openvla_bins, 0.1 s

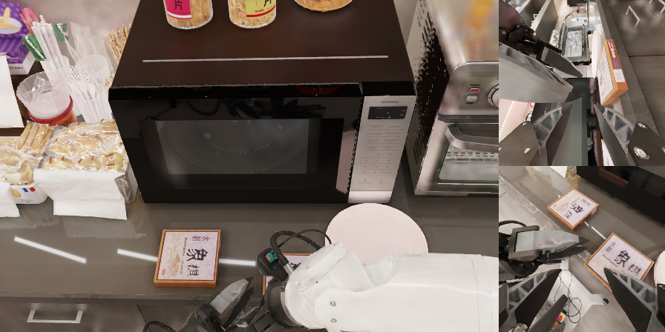R 29 226 826, -29 30 91, 76 -51 41, 69. L -1 206 857, 66 -60 44, 5 63 78, 37. Camera 847, -5 -65 -75

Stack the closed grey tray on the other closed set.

128 128 128 129 128 127 230 127 125 128 130 127 127 118
